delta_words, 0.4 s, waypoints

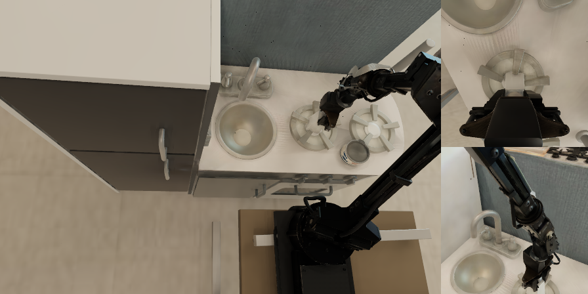R 345 631 288, 0 100 0, 26 0 97, 29. Camera 700, 13 95 30, 99 -13 0

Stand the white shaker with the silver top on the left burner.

R left 1 down 1 near 2 tipaway 0 open 15
